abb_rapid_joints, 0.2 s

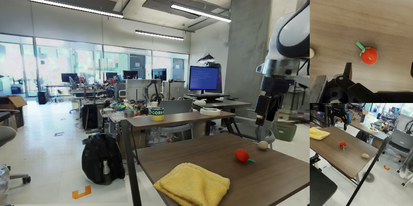R joints 1 20 -4 -130 3 157 -17, 565 -30 180, 11 0 -99, -21 98 -3, 89. Camera 246 542 332, 90 -40 -16, -41 -91 2
MoveAbsJ [1.2,20.1,-4.2,-130.2,2.7,156.9,-17.0], vmax, fine, tool0;
g_MoveTo 88.8;

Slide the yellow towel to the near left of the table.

MoveAbsJ [-0.8,29.5,-2.1,-123.2,4.8,160.6,-19.3], vmax, fine, tool0;
